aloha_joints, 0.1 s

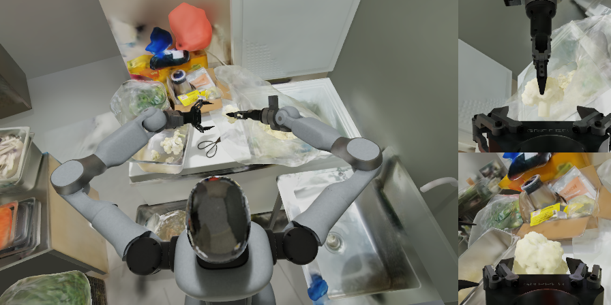R joints -137 -44 88 85 129 -18 -15, 667 -77 226, 52 74 -42, 53 -67 -52, 79. L joints 144 39 -106 -91 -39 -5 30, 624 10 270, 42 -80 -42, -67 4 -74, 101. Camera -195 -17 1185, 55 -2 -83, -7 -100 -2
[2.516, 0.680, -1.842, -1.580, -0.682, -0.093, 0.520, 0.99, -2.394, -0.774, 1.527, 1.486, 2.245, -0.318, -0.263, 0.78]

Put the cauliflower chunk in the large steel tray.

[2.538, 0.721, -1.839, -1.554, -0.677, -0.092, 0.494, 1.00, -2.394, -0.774, 1.528, 1.486, 2.245, -0.318, -0.263, 0.37]
